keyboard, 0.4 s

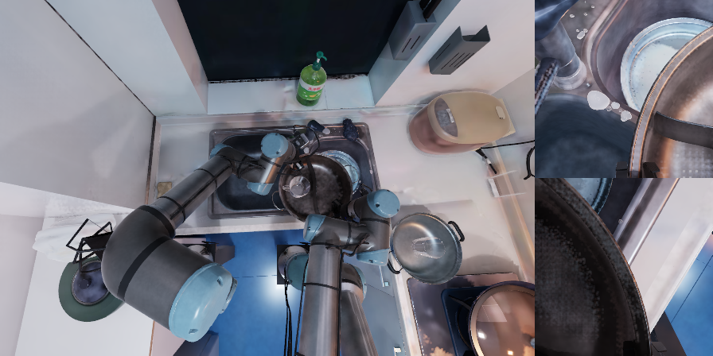R 271 863 72, -11 99 -5, 52 2 -85, 13. L 124 864 325, 35 92 20, 52 -2 -85, 13. Camera 983, 0 96 27, 100 0 0

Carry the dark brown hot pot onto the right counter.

R> d111 f2 w22 e2 x13 L> d117 f3 w25 e1 x13
